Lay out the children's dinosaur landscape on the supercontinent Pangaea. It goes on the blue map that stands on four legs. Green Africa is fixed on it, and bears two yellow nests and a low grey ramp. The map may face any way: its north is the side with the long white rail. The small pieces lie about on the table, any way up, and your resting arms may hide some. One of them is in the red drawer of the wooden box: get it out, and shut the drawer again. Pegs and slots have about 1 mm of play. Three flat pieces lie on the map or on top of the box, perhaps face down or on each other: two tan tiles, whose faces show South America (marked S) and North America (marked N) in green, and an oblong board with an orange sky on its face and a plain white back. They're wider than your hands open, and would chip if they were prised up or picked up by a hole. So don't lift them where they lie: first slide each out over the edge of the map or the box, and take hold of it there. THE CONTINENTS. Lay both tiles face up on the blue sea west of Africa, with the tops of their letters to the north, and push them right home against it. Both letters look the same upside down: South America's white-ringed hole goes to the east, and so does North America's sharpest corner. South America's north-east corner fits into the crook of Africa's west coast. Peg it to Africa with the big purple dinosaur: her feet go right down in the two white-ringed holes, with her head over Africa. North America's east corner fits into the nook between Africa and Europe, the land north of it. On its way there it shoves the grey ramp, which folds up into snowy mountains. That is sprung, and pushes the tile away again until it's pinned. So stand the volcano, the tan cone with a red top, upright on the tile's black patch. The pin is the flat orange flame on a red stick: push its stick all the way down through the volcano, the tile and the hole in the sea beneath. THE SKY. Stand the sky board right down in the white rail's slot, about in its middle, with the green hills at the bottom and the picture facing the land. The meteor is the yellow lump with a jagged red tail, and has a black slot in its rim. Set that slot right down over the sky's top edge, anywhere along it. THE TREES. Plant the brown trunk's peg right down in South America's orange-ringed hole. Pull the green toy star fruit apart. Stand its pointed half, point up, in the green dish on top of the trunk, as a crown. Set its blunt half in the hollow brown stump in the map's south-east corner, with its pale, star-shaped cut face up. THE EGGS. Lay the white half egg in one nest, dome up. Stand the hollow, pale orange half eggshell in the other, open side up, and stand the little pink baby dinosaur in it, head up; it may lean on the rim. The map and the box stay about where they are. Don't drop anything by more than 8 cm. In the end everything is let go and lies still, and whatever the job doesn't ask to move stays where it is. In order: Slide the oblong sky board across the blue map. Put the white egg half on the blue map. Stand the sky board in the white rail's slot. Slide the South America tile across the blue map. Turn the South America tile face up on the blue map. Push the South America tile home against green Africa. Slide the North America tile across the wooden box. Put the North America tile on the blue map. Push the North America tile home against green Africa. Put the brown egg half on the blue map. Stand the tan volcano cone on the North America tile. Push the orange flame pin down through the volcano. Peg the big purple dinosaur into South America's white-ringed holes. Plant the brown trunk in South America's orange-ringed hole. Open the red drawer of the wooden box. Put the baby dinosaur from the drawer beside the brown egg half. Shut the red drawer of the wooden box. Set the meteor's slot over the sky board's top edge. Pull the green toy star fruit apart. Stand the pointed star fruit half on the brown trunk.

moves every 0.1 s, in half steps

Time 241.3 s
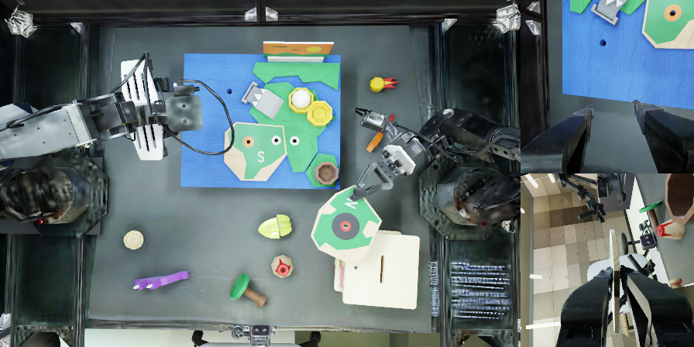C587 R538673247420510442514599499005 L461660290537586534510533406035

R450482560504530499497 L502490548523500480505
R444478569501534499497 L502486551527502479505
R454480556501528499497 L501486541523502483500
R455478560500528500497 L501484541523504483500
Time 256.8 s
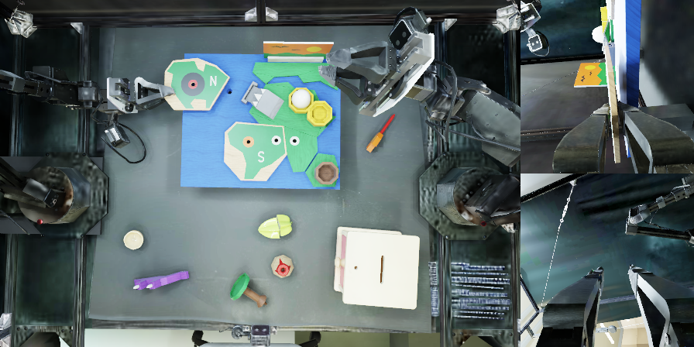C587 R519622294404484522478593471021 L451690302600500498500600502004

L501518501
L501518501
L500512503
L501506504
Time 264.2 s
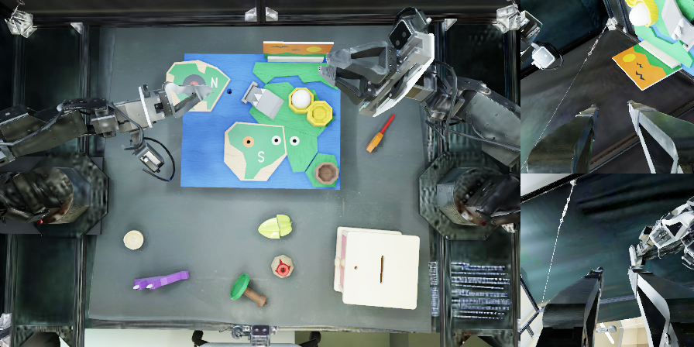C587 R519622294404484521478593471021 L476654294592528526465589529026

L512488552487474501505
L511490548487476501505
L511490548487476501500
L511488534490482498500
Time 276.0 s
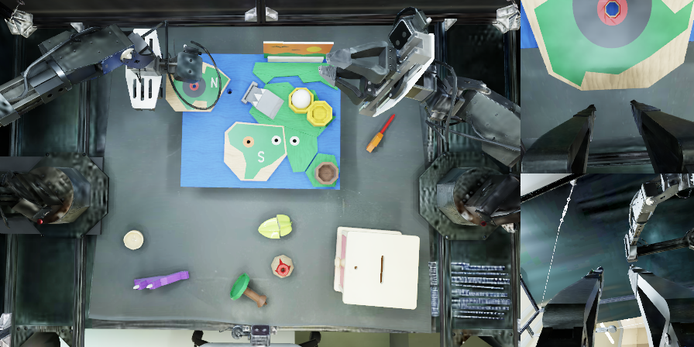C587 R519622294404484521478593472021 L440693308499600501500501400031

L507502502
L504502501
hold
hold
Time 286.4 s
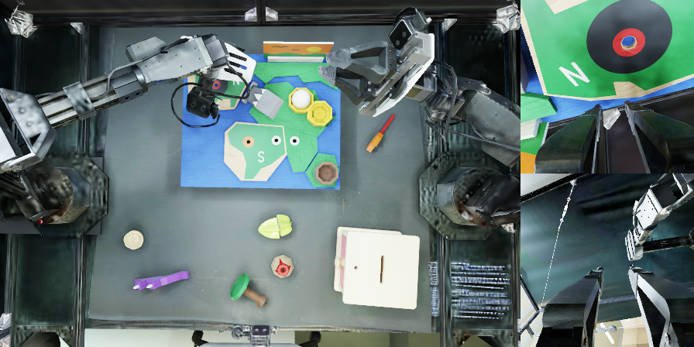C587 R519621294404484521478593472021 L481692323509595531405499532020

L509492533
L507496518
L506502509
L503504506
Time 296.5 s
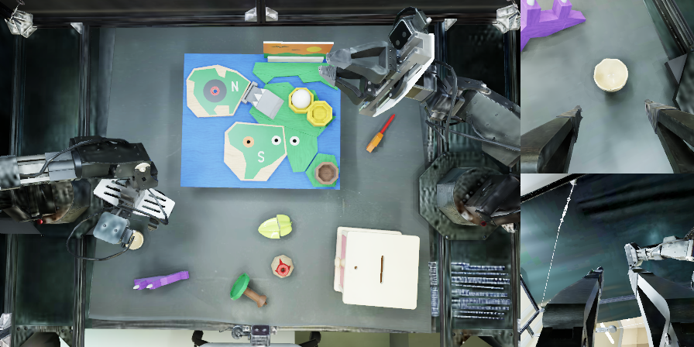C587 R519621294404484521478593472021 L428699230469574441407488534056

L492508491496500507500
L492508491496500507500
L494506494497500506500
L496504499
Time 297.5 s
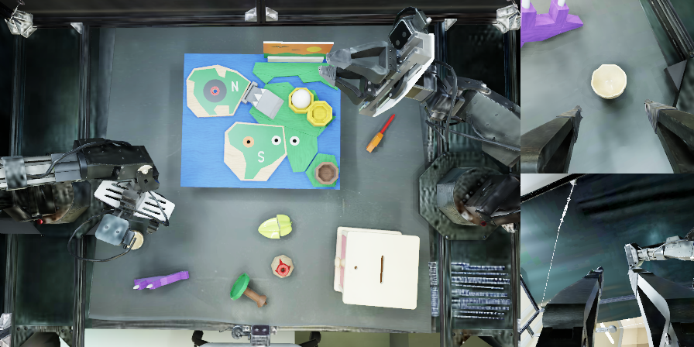C587 R519621294404484521478593472021 L426700229466572439407485534056

L479548459
L479548459
L482542464
L483538469
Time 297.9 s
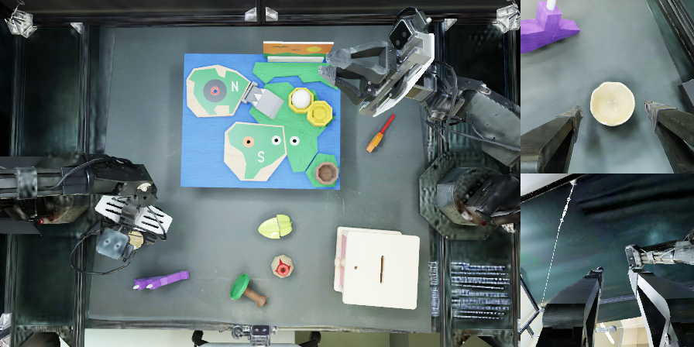C587 R519621294404484521478593472021 L422709221466572440407485535056

L490524481
L496512493
hold
hold
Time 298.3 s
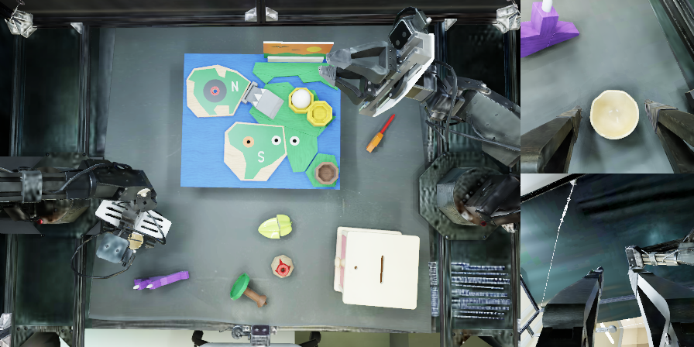C587 R519621294404484521478593472021 L422711219466572440407485535056

L499502501501500501467
L499502501501500501467
L499502501501500501479
L499502501501500501487
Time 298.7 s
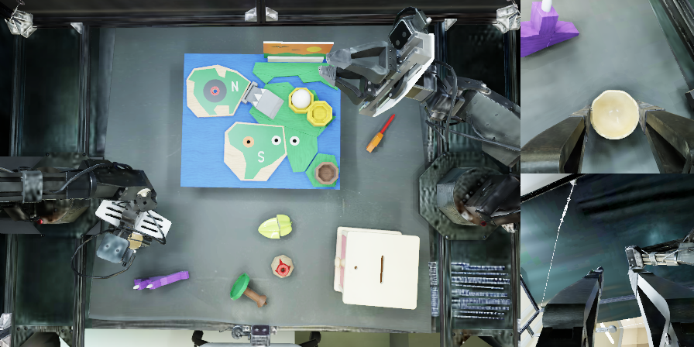C587 R519621294404484521478593472021 L422711219466572440407485535037

L500500500500500500487
L500500500500500500487
L500480500
L500460500
L503434500
L508420500
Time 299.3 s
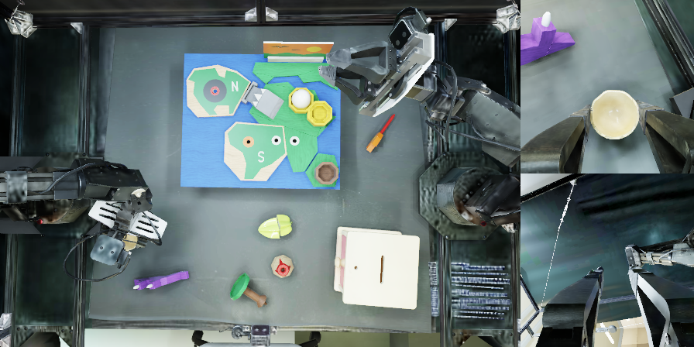C587 R519621294404484521478593472021 L420705219464572440408482534037

L508440500
L508468500
L511488500
L511492500
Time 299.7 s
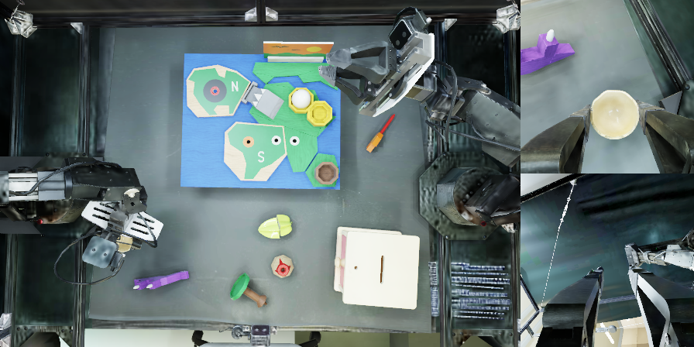C587 R519621294404484521478593472021 L420700219464572440408483535037

L511494500
L508494500
L506496500
L503498500
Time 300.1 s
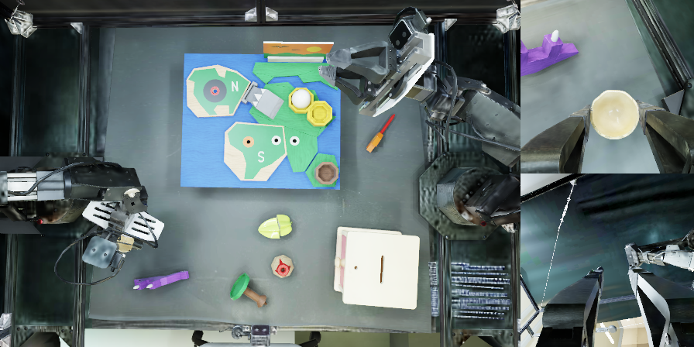C587 R519621294404484521478593472021 L421699219465572440408484535037

hold
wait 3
R501494499501500501500 L511476500501496499490
R501488499 L518450502503494500490
R503486497503500503500 L544448508504488499490
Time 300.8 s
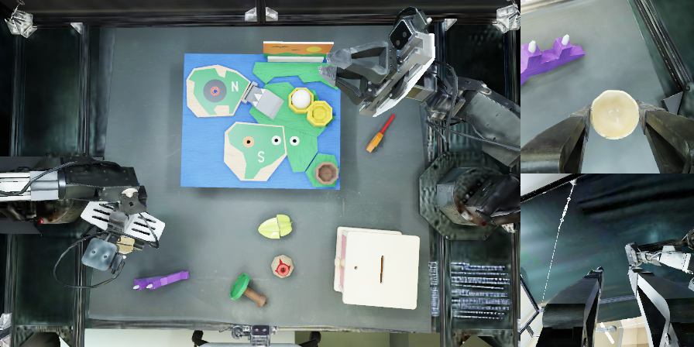C587 R519621294404484521478593472021 L424694219467573440406484531037

R503482500 L562462515506482497490
R501480499504500504500 L576472521507478496490
R501484499 L554484515506484497490
R503482497 L555488516506482497490
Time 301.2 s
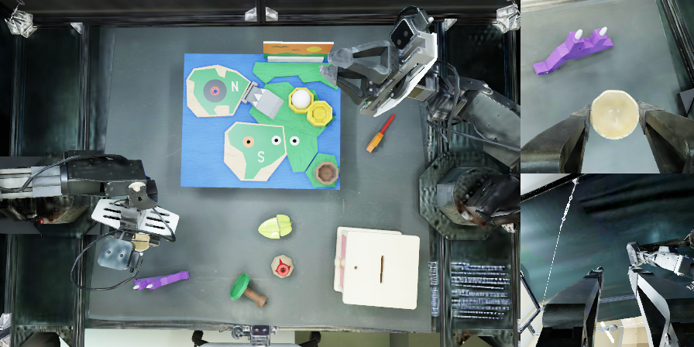C587 R519620294404483521477593472021 L434689221475576439403485522037

R503482497 L565490521506480497490
R503478497504500504500 L580488528506474497490
R501482499 L559492521504482499490
R501482499 L561490522504480496490
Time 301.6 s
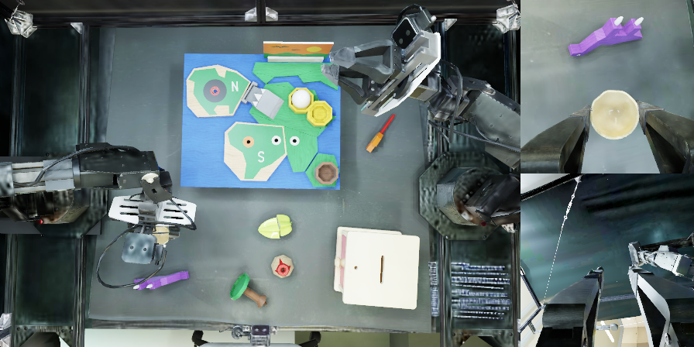C587 R519619293404482521476593473021 L444688225483578439401486509037

R501480499504500504500 L569490525504478496490
R501478499504500504500 L582488532506472494490
R501480499 L559492523503480497490
R501480499504500504500 L559490526503480497490
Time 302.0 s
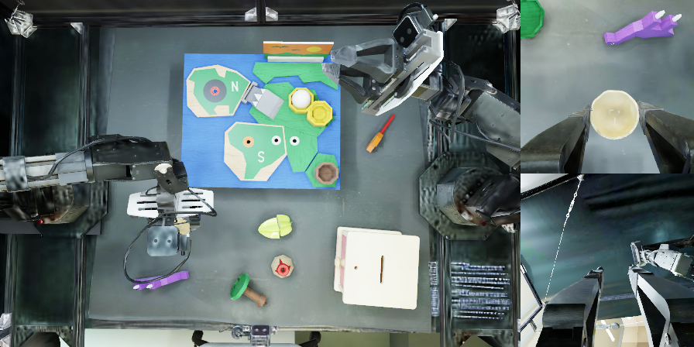C587 R519617293404480521475593474021 L456686229493580440401488495037

R503478497504500504500 L566488531504478496490
R503474497506500506500 L579488538504474496490
R503478497504500504500 L558490528503480494490
R503476497504500504500 L558490530503480494490
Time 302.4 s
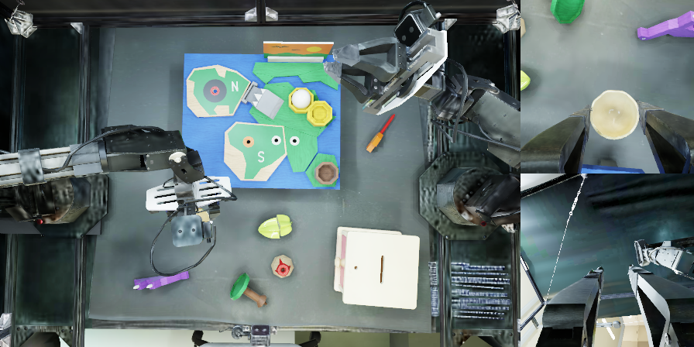C587 R520615293405479521474593475021 L467684234502581441402489482037

R504476496506500506500 L565488535503476494490
R504472496506500506500 L577486542503472494490
R503478497506500503500 L559488535501478496490
R503476497504500504500 L558488536501480496490
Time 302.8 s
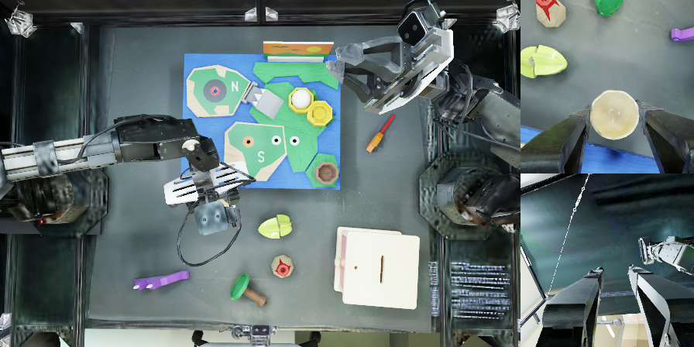C587 R520613292405477520472593477021 L477683239510582443405491470037

R503476497504500504500 L565486540502476493490
R506472497506500506500 L574484548502472493490
R503476497504500504500 L556488538502480493490
R504478499 L553486540500480494490
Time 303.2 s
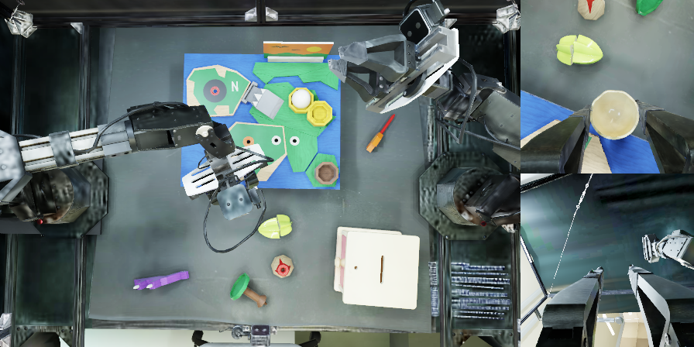C587 R521610292405475519471593478021 L487682246520582446410493457037

R504476499504500504500 L560484545502476493490
R506472497506500506500 L571482553500470492490
R503478497504502504500 L553486543502478493490
R504478499504502504500 L552484545500478492490
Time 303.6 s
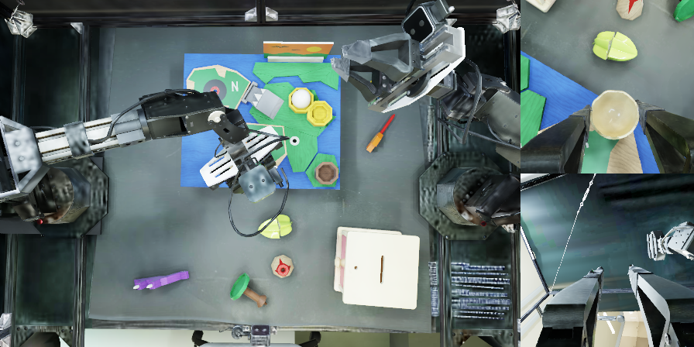C587 R521608291406473519469593480021 L497681253529581449417495445037

R504476499504502504500 L559480552500476492490
R504474496506500506500 L567478560500470492490
R503478497 L549482547499478493490
R503480497 L549482547500478492490
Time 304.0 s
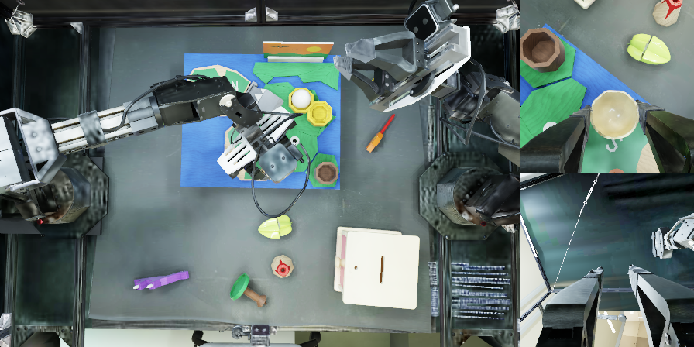C587 R522606291406471519468593481021 L505679260537580453424496435037

R503480497 L556480554499476490490
R504478496504500504500 L564478566499470490490
R503482497 L545478551500478492490
R503482497 L543478553499478490490
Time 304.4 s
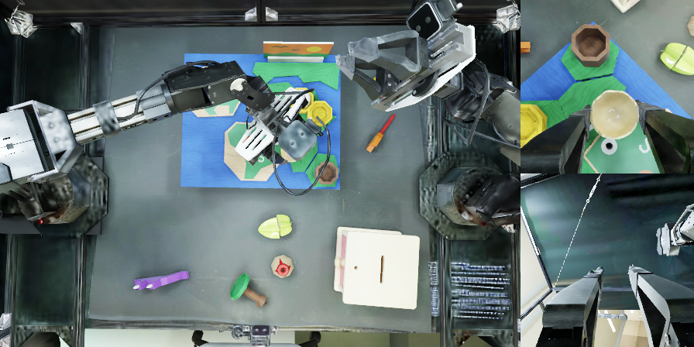C587 R522604290406470518467593482021 L514678269546578457435497424037

R504480496504500504500 L549476559499476490490
R504478496504500504500 L557476570499470487490
R503482497 L539478554499478490490
R503480497 L537480556499480490490
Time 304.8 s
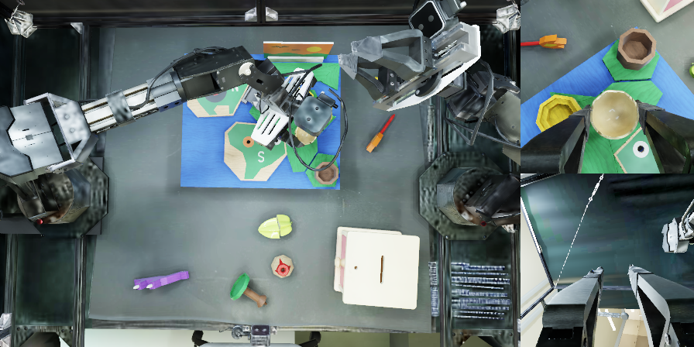C587 R522602290407469518466592483022 L521678278554576463446497416037

R503482497504500504500 L540480556497478489490
R503482497 L540482559497476489490
R503482497 L536482554500480489490
R503486497 L524478538502486490490
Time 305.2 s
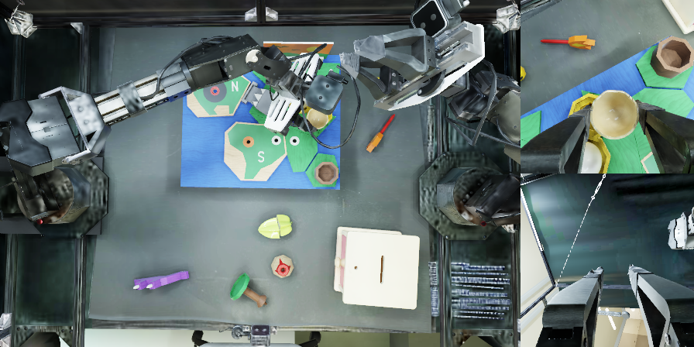C587 R523600290407468518465592484022 L527678286560573467455497411037

R503484497 L515486527502490493490
R501486499503500503500 L512494521502492493490
R501486499 L511500520502492493490
R501486499 L510498519502494493490
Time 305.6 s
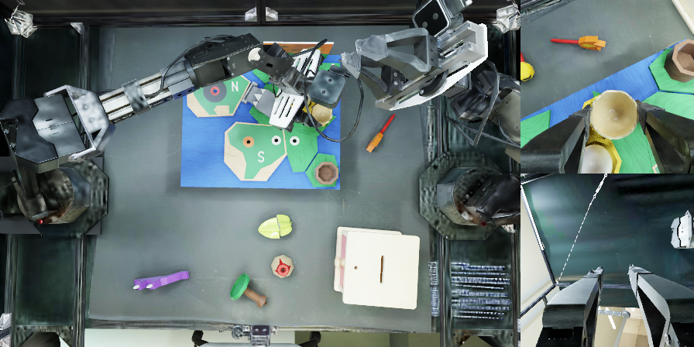C587 R523600289407467518464592484022 L529680288563572470459497409037

R501486499 L507500518501494496490
R503486497 L503502517501496496490
R501488499503500503500 L503502517501496496490
R501488499 L503500517501496496490
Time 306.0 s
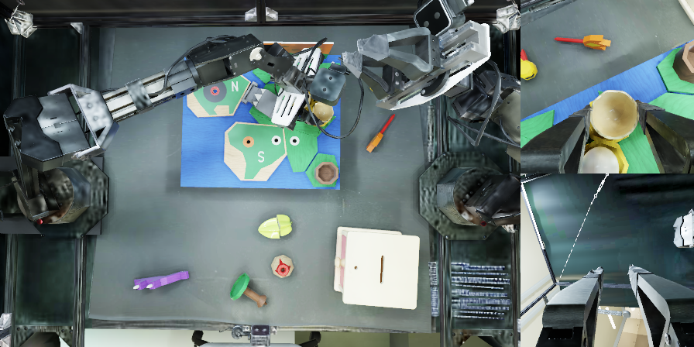C587 R523599289407467517464592485022 L530682289564571470460497408037

R501488499 L500496514
R501488499 L501492510
R501490499 L498488507
R500492500 L498488507
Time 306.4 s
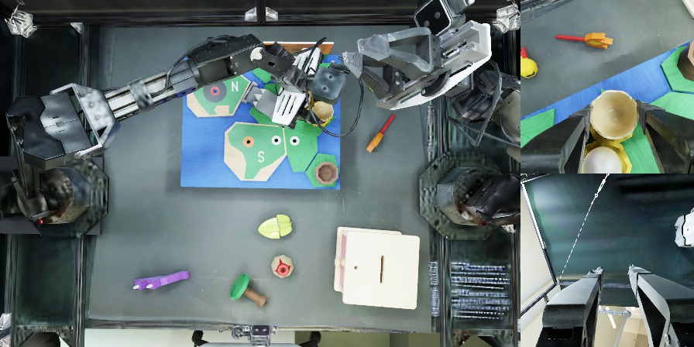C587 R523599289407466517464592485022 L530683290564571470461497408037

R500492500 L498488507
R500492500 L498488507
R500494500 L498486507
L500484506
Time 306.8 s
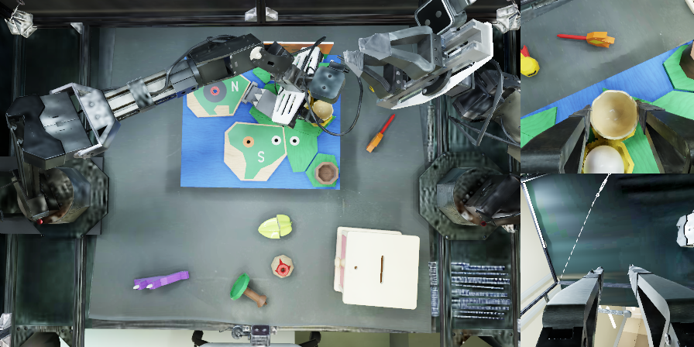C587 R523598289408466517463592485022 L530683291564571471461497408037

L500486503
L500486500
L501488499
L500492500
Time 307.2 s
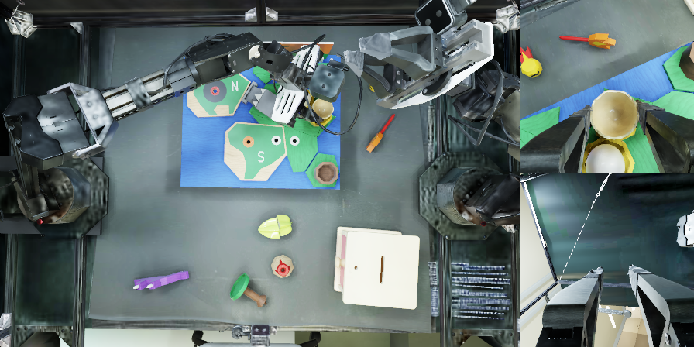C587 R523597289408466517463592486022 L530682291565571471461498408037

hold
hold
hold
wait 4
L500504497
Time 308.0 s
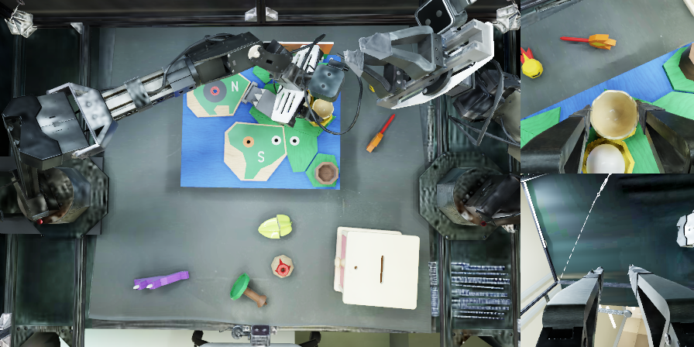C587 R523597289408465517463592486022 L530682291565570472461498408037

L500506494
L500510494
L500512494
L501510496
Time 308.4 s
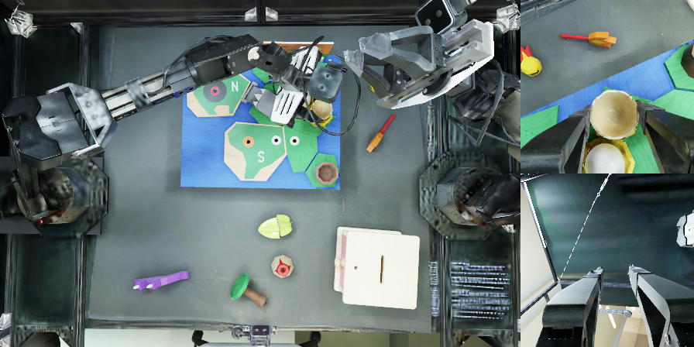C587 R523597289408465517463592486022 L530683291565570472462499408037

L503512494
L501518496
L500514494
L500520494
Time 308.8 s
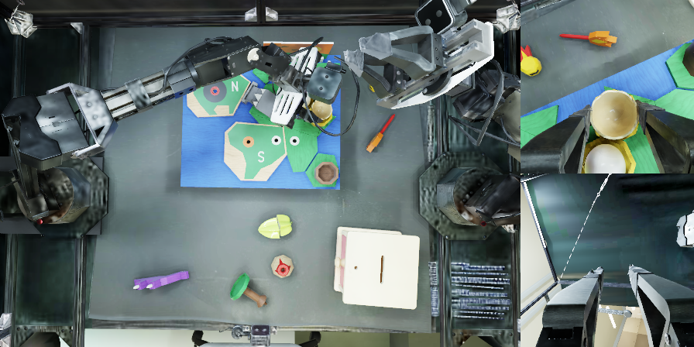C587 R523597289408465517463592486022 L530684291566570472462499408037

L501522496
L501518496
L500522494
L500528494
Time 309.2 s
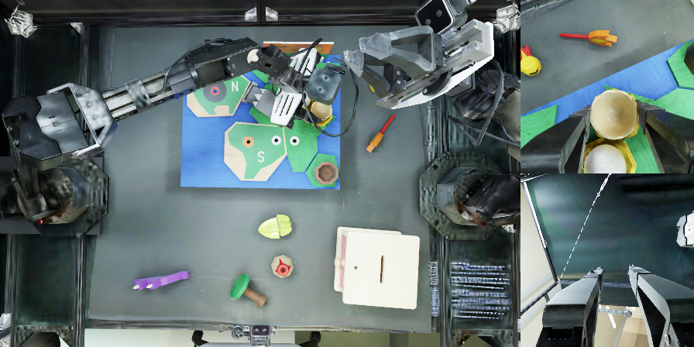C587 R523597289408465517463592486022 L530685291566570472462500408037

L501526496
L500524494
L500522494
L500522494
L500520494
L500520494
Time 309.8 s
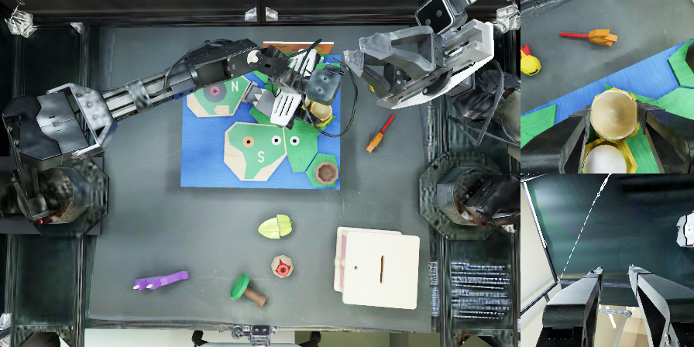C587 R523597289408465517463592486022 L530686291566570472462500408037

L501518496
L501514496
L500512497
L500508500
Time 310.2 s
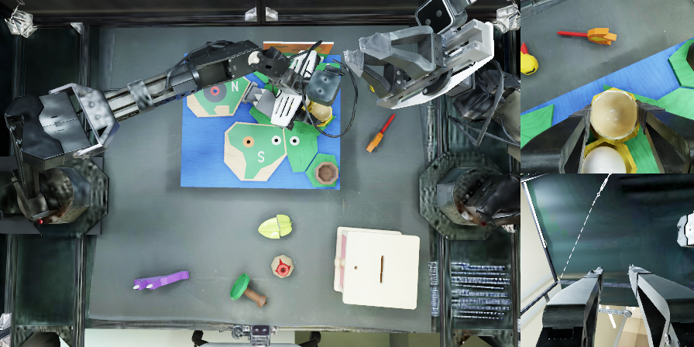C587 R523597289408465517463592486022 L530687291566570472462499408037

L500500500
L500500500
hold
hold
hold
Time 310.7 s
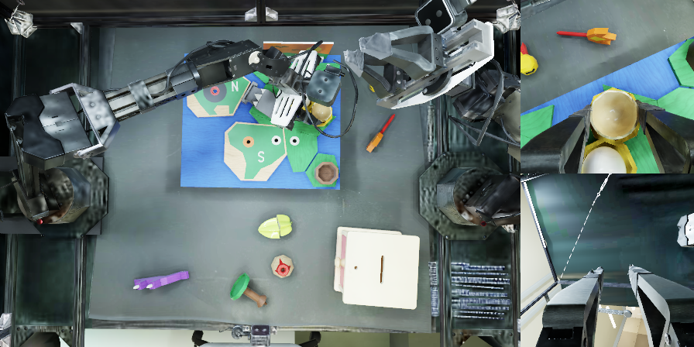C587 R523597289408465517463592486022 L530687291566570472461499408037

L500500500500500500514
L500500503500498500513
L500500500500500500509
L501494499
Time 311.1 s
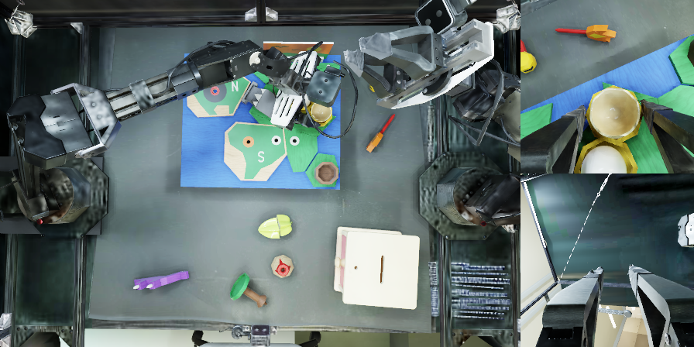C587 R523597289408465517463592486022 L530688291565571472461499408049

L501492501
L503492500
L494474503
L484458507
L476432512
L467410521
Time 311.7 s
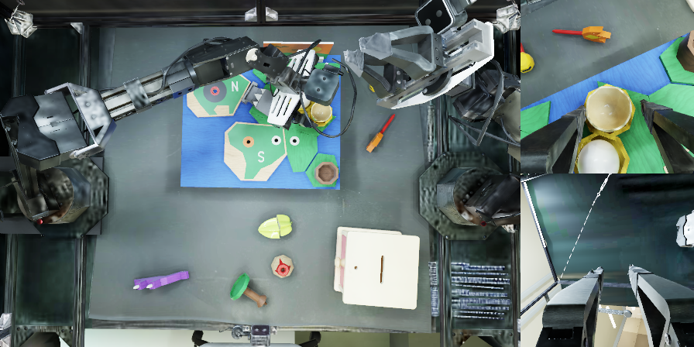C587 R523597289408465517463592486022 L527684290564571470460497408049

L474428519503498494500
L487454515503498494500
L496474507
L497484503
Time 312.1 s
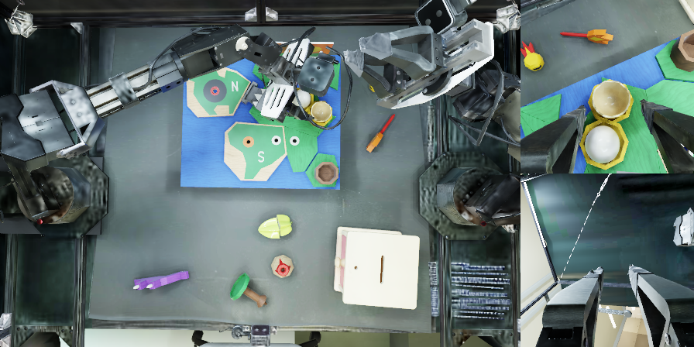C587 R523597289408465517463592486022 L525678292565570471461498408049

L497484503
L497484503
L497486503
L497492503
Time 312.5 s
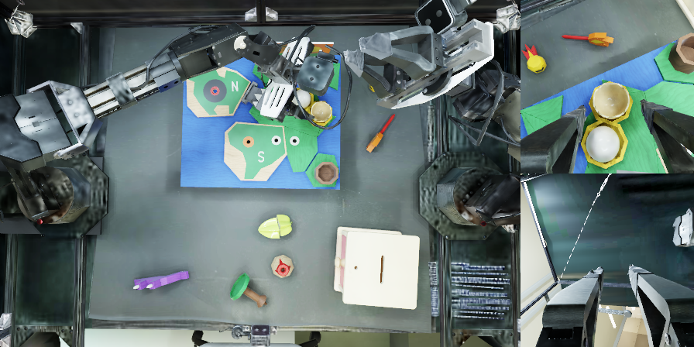C587 R523597289408465517463592486022 L525676292566570471461499408049

L497496503
hold
hold
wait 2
L500484483500500503500
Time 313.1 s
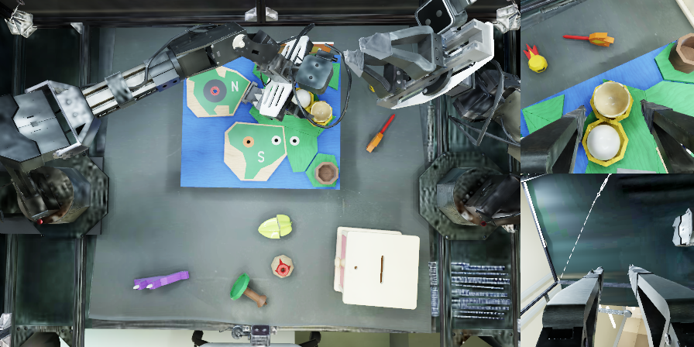C587 R523597289408465517463592486022 L525676293566570472462499408049

L502468467500500506500
L505474439500500508500
L511488417501502507500
L510502404503504509500
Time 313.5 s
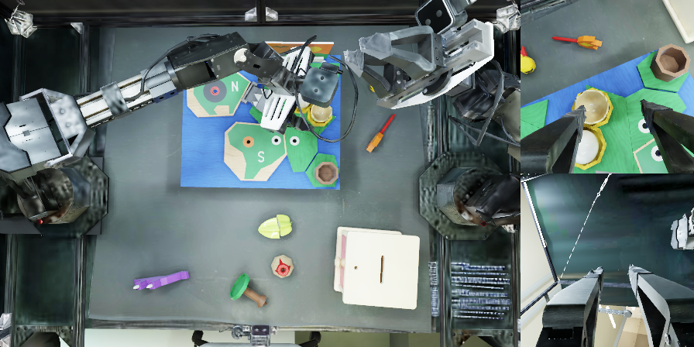C587 R523597289408465517463592486022 L525673284563573472463496407049

L505508431501502507500
L499514434503502509500
L497518433503500509500
L494520419503502509500
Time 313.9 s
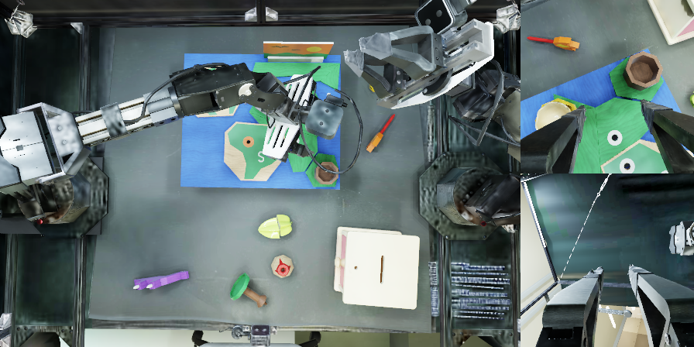C587 R523597289408465517463592486022 L524675275559576472463495407049

L498516429503504506500
L494516431503502506505
L490520429504500507505
L487522421504502507500
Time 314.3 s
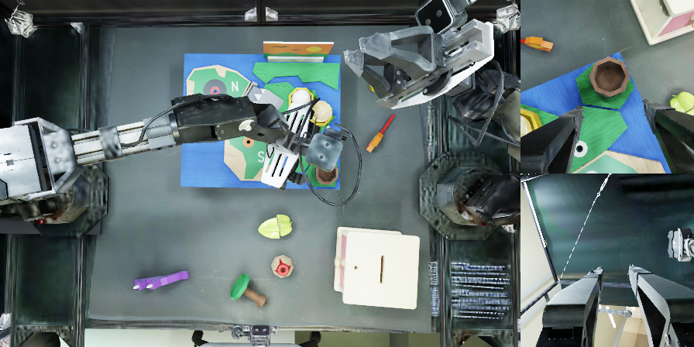C587 R523597289408465517463592486022 L522678261556579473463494407053

L491518433503504506500
L487520435504504507500
L482522433504502507500
L478526423506502506500
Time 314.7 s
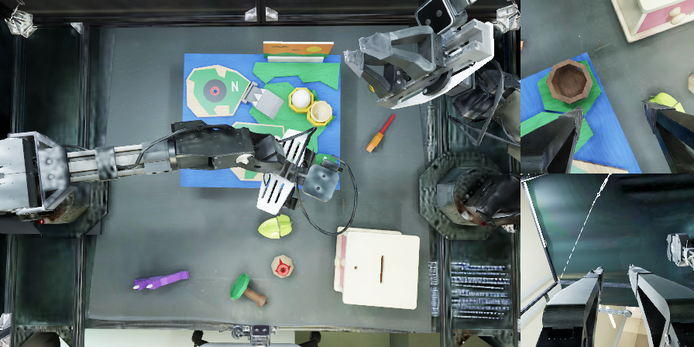C587 R523597289408465517463592486022 L520680250552581473463494407053

L485520433504504504500
L481518435506504503505
L475522435506504506505
L470526426506504506500
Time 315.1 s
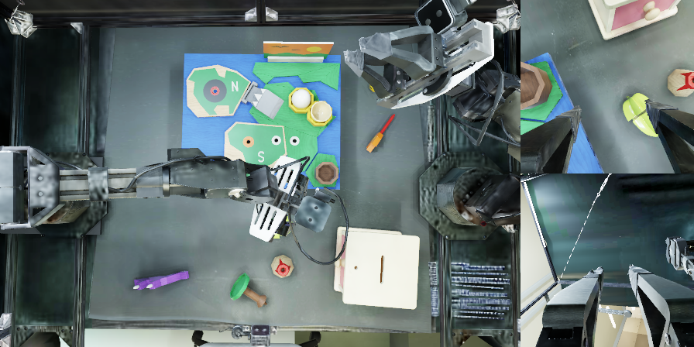C587 R523597289408465517463592486022 L516683239550583474462494408057

L478522437506506503500
L477522439506506503500
L471524436506504503500
L466528427506504503500
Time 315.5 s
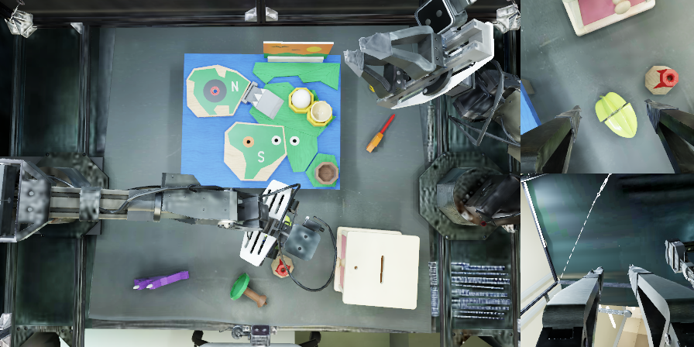C587 R523597289408465517463592486022 L512685230548584475460495408058

L472524440506506503500
L474526442506506500500
L471530444506506500500
L471532444506506500500
